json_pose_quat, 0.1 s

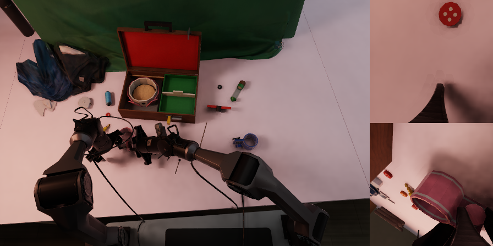R 322 252 28, 26 68 -68, -84 -19 -51, 22. L 304 338 26, -2 1 -100, 68 -73 -2, 65. Camera -2 56 903, 42 -1 -91, -7 -100 -2
{"right": {"position": [0.322, 0.252, 0.028], "rotation": [0.390, -0.765, 0.506, 0.085], "gripper": 0.022}, "left": {"position": [0.304, 0.338, 0.026], "rotation": [0.007, -0.930, -0.367, 0.005], "gripper": 0.065}}

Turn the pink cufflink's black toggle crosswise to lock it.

{"right": {"position": [0.321, 0.251, 0.028], "gripper": 0.012}, "left": {"position": [0.297, 0.335, 0.027], "rotation": [0.007, -0.929, -0.371, 0.003], "gripper": 0.066}}
